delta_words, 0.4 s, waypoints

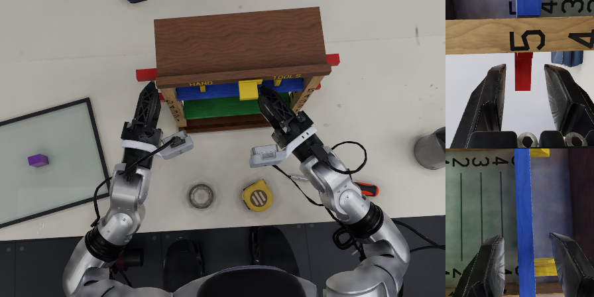R 68 632 201, -62 -1 79, 0 -100 -1, 40. L -118 632 207, 18 0 98, -3 100 1, 32. Camera 831, 0 99 17, 100 0 0

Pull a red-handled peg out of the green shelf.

R right 64 down 47 near 28 tipnear 1 cw 7 tipleft 2 L left 9 down 23 near 49 tipnear 1 cw 7 tipright 1 open 1
